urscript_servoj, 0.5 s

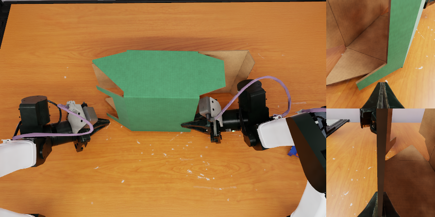R joints 17 111 37 37 -68 -34, 287 -50 64, 1 98 -22, 100 -1 -2, 3. L joints 1 92 25 19 57 43, 294 166 53, 38 -83 -42, -91 -41 -1, 0. Camera -7 -6 850, 40 2 -92, 0 -100 -2
servoj([0.2971, 1.9346, 0.6488, 0.6440, -1.1915, -0.5887]) # right
rq_move(248) # right
servoj([0.0125, 1.5995, 0.4428, 0.3243, 0.9885, 0.7516]) # left
rq_move(255) # left

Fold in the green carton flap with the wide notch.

rq_move(255) # right
servoj([0.0042, 1.6026, 0.4310, 0.3472, 0.9632, 0.7310]) # left
